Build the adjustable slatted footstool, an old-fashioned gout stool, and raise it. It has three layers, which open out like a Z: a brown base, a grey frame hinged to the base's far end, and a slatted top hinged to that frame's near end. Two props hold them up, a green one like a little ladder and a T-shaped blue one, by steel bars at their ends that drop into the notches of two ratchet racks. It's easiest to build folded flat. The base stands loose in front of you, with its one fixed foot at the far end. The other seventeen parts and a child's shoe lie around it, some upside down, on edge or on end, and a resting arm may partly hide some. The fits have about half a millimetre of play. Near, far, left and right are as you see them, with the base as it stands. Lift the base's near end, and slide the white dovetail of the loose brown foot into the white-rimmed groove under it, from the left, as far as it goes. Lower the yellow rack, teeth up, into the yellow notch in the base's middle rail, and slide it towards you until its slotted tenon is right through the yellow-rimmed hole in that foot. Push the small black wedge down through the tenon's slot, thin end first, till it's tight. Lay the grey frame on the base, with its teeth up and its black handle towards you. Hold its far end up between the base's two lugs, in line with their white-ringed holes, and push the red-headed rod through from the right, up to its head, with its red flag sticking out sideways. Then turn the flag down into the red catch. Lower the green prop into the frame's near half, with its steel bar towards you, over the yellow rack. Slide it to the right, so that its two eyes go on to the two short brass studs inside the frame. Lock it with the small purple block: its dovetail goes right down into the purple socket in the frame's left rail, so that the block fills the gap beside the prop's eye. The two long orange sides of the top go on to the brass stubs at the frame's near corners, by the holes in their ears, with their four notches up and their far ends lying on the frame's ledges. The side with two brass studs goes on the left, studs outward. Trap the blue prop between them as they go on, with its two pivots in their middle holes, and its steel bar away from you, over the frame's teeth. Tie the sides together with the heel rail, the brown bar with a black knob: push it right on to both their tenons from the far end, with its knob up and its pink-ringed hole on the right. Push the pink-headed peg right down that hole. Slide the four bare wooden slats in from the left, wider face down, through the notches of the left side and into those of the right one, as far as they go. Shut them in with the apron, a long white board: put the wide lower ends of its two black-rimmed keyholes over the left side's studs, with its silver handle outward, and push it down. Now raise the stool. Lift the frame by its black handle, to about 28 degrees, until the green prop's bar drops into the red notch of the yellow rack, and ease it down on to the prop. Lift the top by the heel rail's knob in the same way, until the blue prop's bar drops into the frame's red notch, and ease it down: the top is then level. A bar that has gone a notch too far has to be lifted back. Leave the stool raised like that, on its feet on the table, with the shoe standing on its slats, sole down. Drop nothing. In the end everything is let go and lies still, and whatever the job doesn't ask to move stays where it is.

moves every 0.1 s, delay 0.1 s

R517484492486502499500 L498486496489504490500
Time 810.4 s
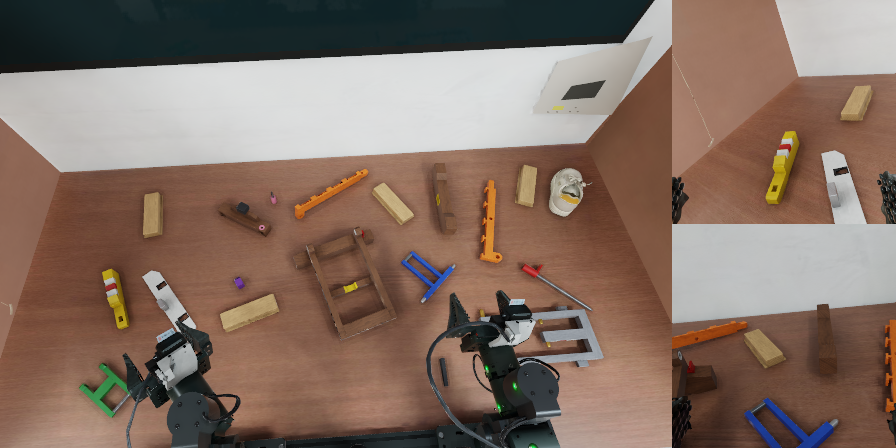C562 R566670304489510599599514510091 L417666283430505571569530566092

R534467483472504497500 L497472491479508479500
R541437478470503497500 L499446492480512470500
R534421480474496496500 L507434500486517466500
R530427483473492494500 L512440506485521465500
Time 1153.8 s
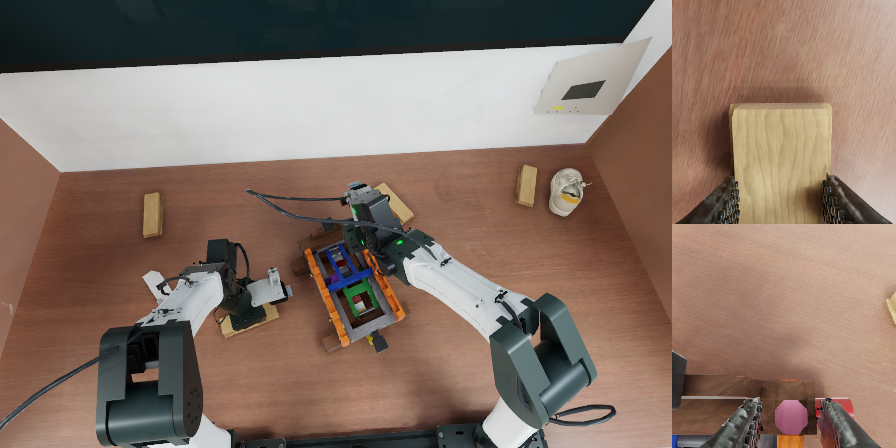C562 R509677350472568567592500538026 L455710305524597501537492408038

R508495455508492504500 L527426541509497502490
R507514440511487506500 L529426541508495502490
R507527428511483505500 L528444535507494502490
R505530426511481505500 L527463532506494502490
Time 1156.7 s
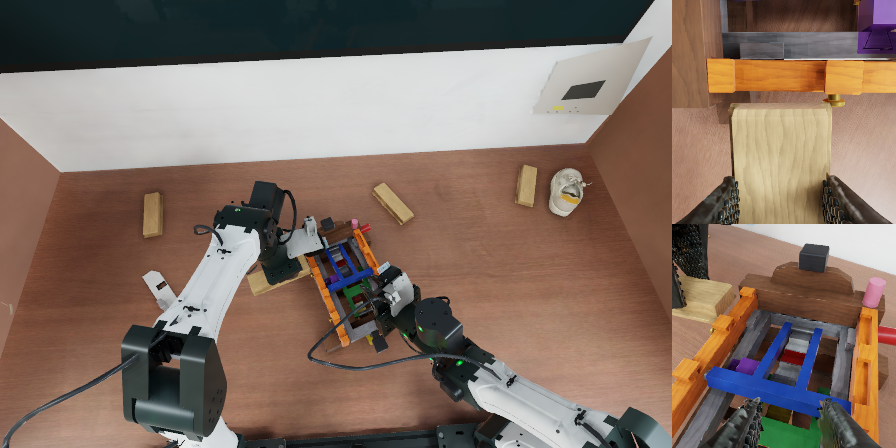C562 R515678312440534573577500563026 L475686324521597510541500409038

L503498501
L502498501
L502498501
L502498501
L502499500
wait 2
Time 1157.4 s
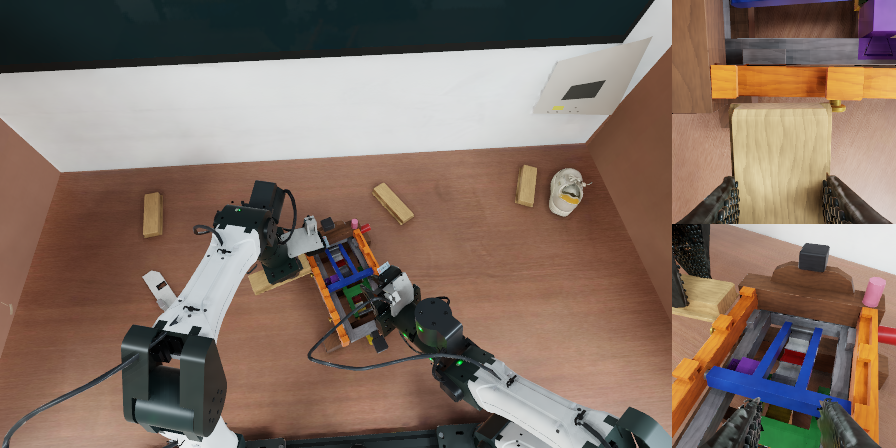C562 R515678312440534573577500563026 L475686324522597510541500409038

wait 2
L502499499500500499490
L505499500
L507499501501500498490
L508499502
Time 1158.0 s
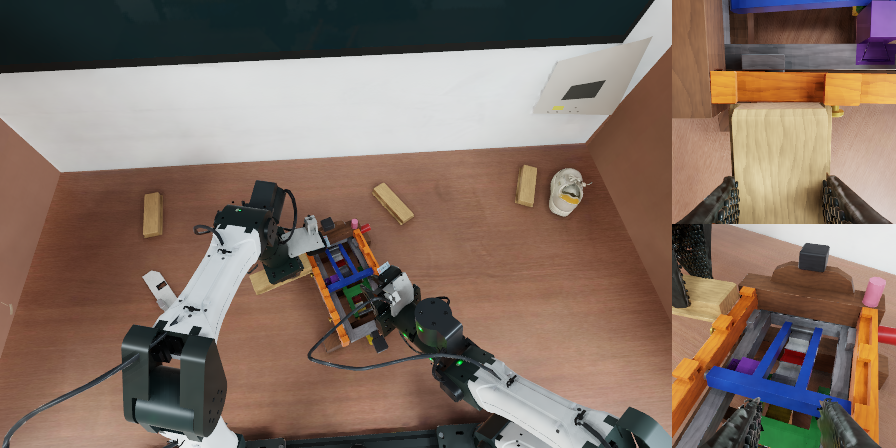C562 R515678312440534573577500563026 L477686324523597511541500409038

L505499500
L503500499
L502500500
hold
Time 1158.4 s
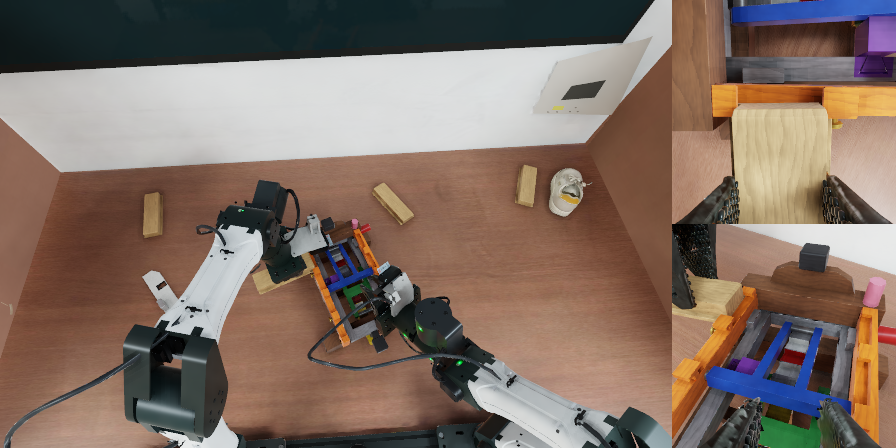C562 R515678312440534573577500563026 L477686325524596511541501409038

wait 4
L509500504501501499490
L517500509
L523500511
L526502513
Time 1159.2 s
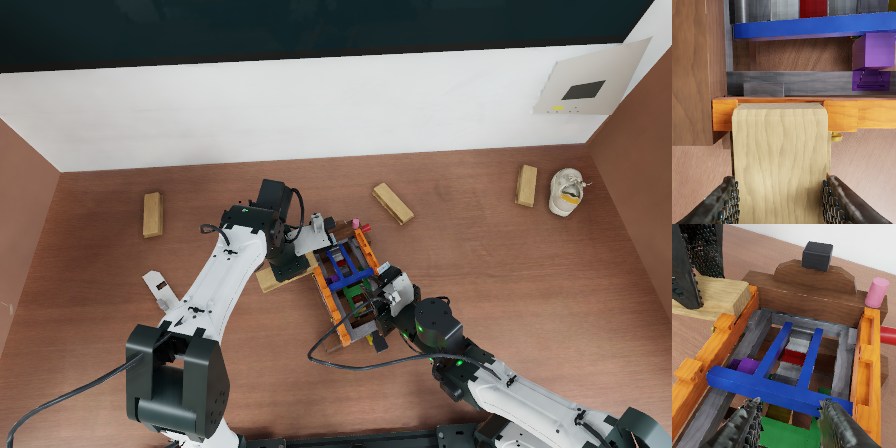C562 R515678312440534573577500563026 L480685326523597512541502409038

L531502515
L535502516
L535501516500501497490
L532501515
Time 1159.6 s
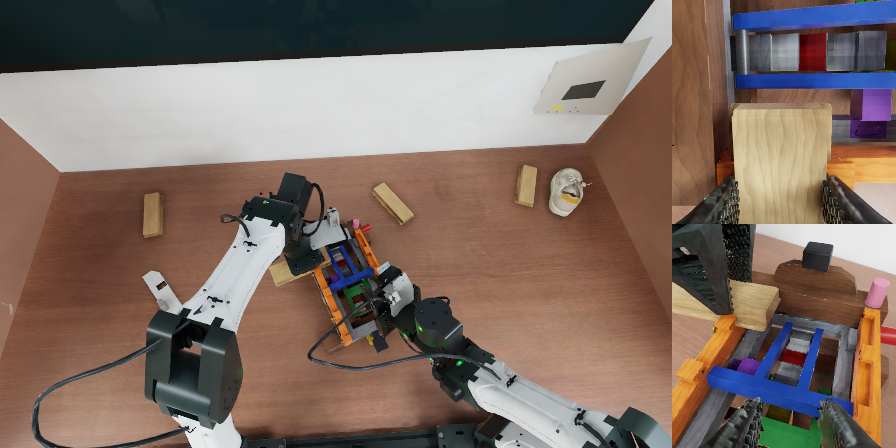C562 R515678312440534573577500563026 L488685329522597512541502409038

L525501512
L520501510
L517502510
L519502510
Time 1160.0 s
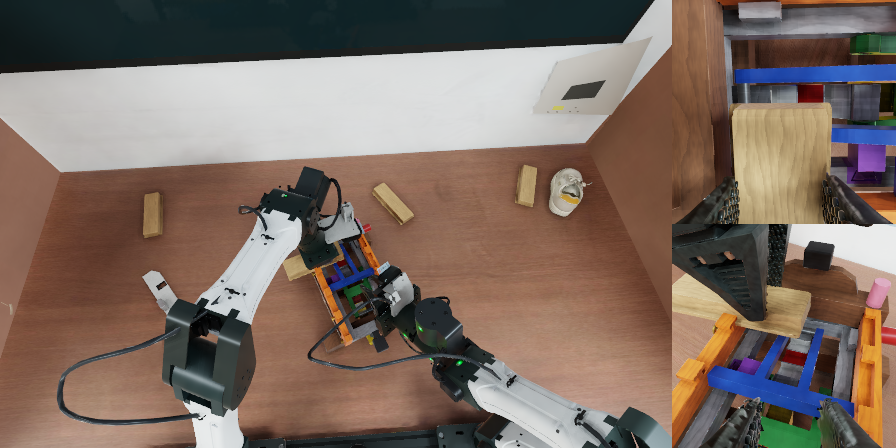C562 R515678312440534573577500563026 L494685332522597512540502408038

L517501509
L513502508
L511503508499498499490
L513503508
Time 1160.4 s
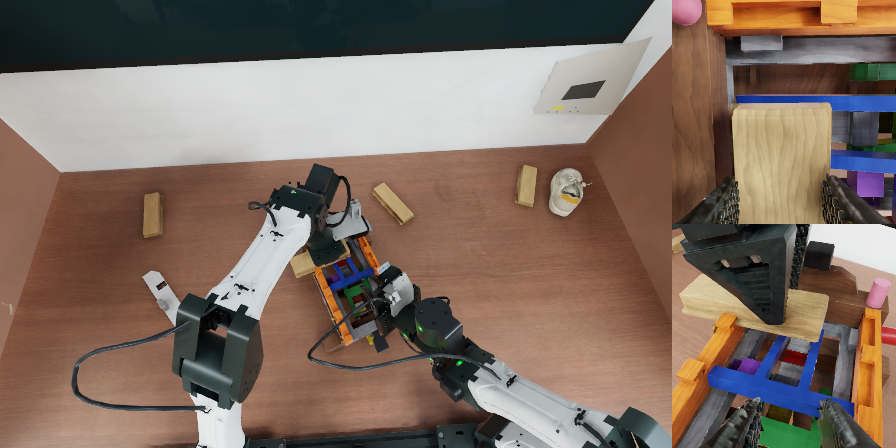C562 R515678312440534573577500563026 L497685334523597512540502409038

L515502509500499500490
L515502508
L512503507
L507504506
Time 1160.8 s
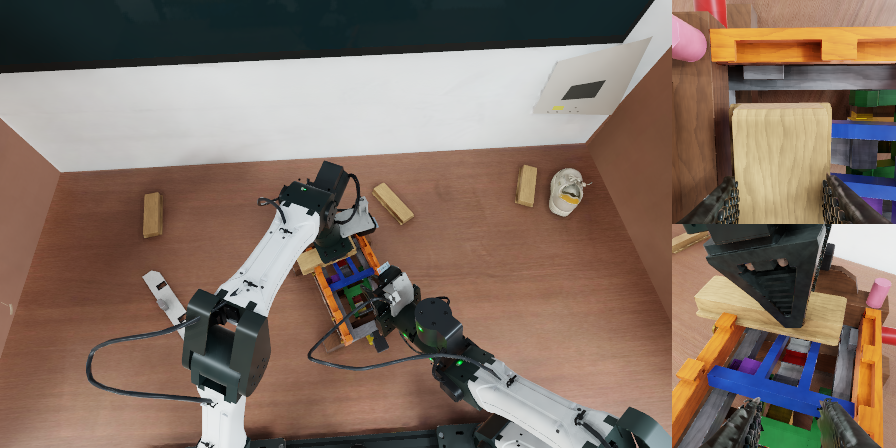C562 R515678312440534573577500563026 L502684335523597513540503408038

L503504505
L501505504
L501505503
L501505503
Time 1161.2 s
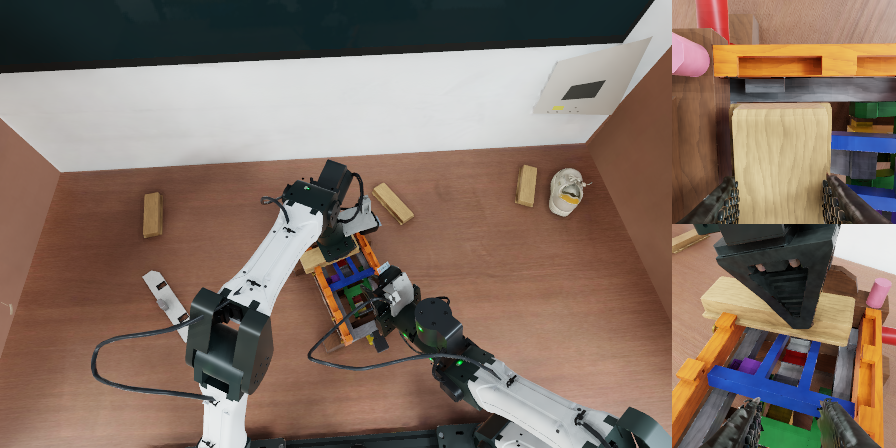C562 R515678312440534573577500563026 L502684336523596513541503409038

L500505503
L500504503
L499503502
L498502501
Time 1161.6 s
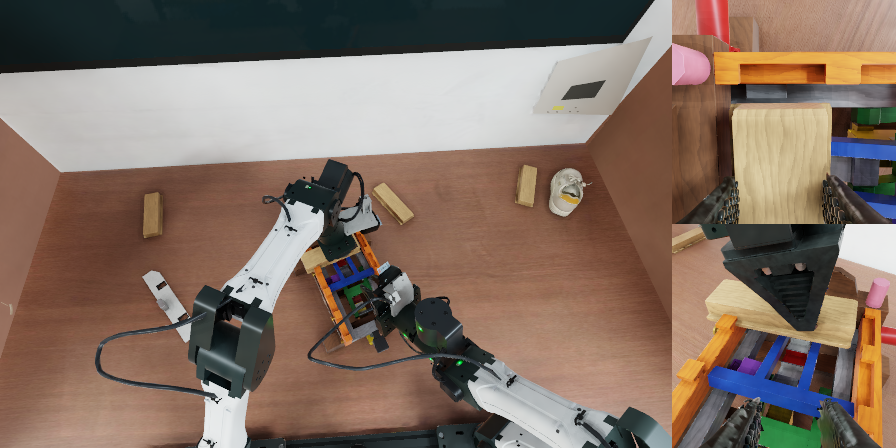C562 R515678312440534573577500563026 L503685336523596512541501409038

L498501500
L498501500
L498501500
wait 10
L501501501
L504502501499500501490
L507501502
L509500503
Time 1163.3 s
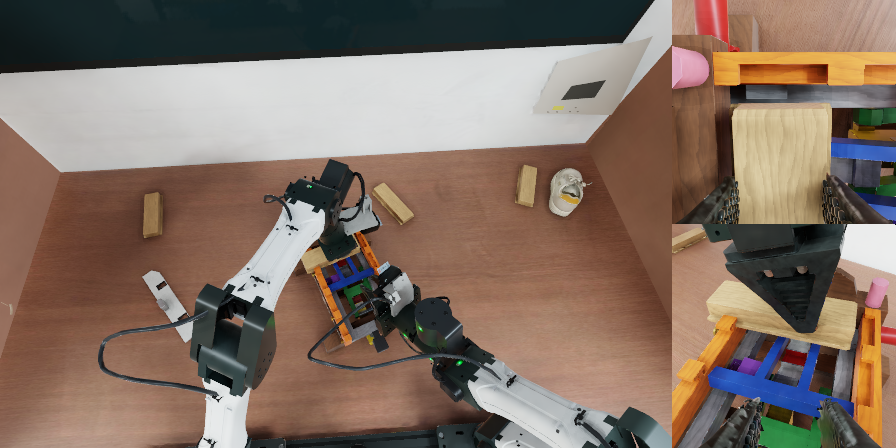C562 R515678312440534573577500563026 L503686336522597511541501409038

L511499504501500499490
L512498504
L511498504
L513497505501500497490
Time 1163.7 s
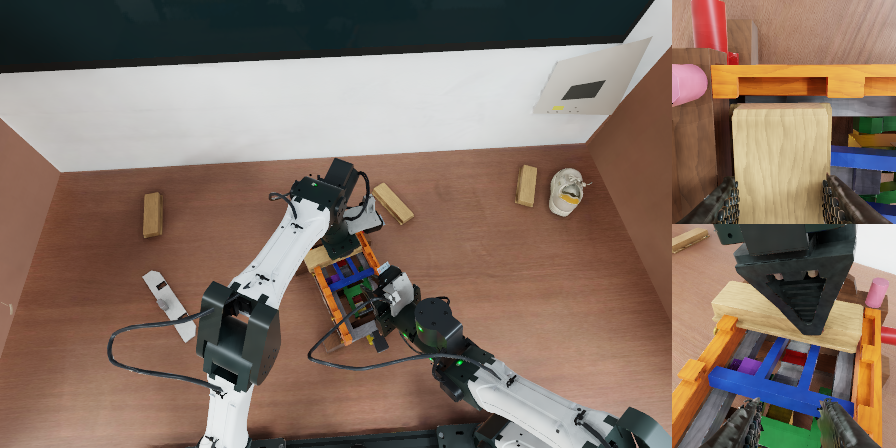C562 R515678312440534573577500564026 L504686337521597511541501409038

L515496505502501496490
L515496505502501496490
L513496504502501496490
L513496504502501496490
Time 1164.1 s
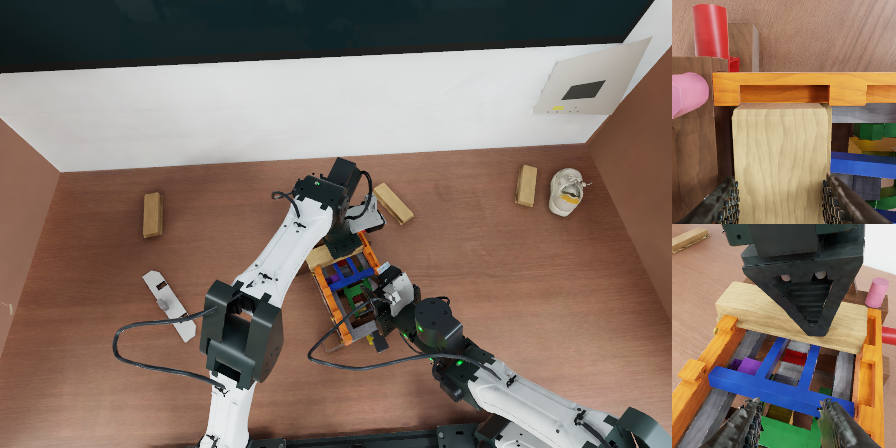C562 R515678312440534573577500564026 L505686337520597511541501409038

L513496504502501496490
L512496504502501496490
L512496504502501496490
L512496503502501496490
L512496503502501496490
L512496503502501496490
L509497502501501496490
L505497500501501497490
L506497501501501497490
L503497499501501497490
L500498498501501497490
L500498498
L497498497
L494499495500500498490
L494499495
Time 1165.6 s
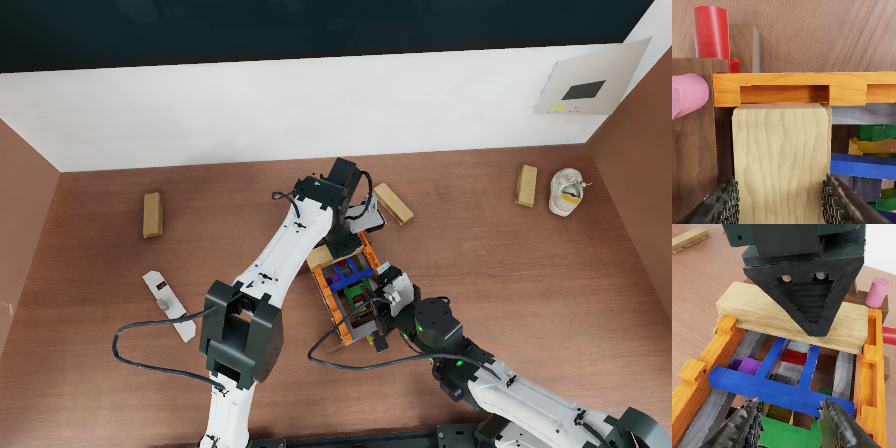C562 R515678312440534573577500564026 L505686337521597511541502409038

L494499495
L494499495
L494499496
L494499496
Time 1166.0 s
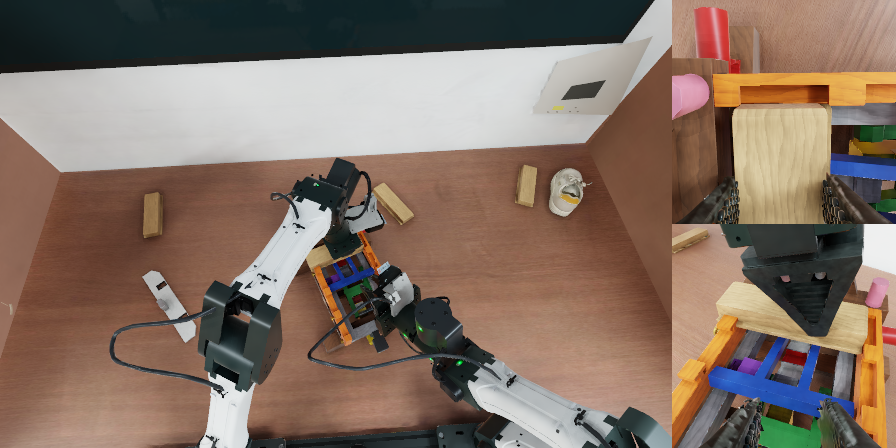C562 R515678312440534573577500564026 L505686337522597511541502409038

L495499495
L496499495
L496499495
L497499496
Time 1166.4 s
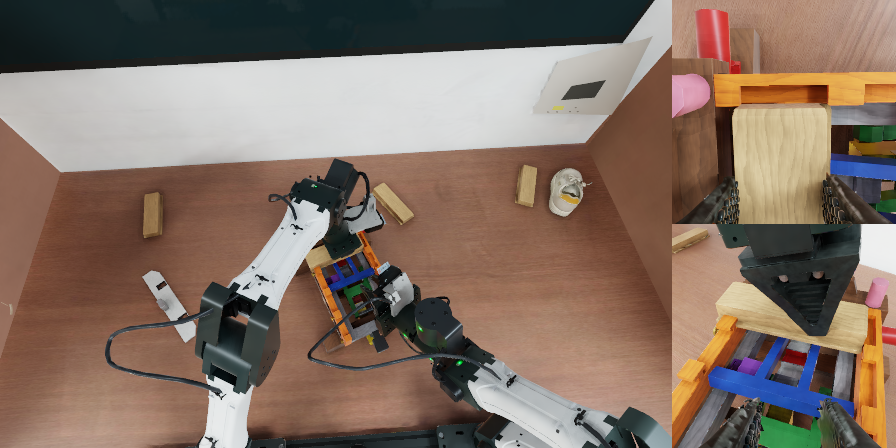C562 R515678312440534573577500564026 L505686337523596512541502409038

L497499496
L498499496
L498499496
L498499498
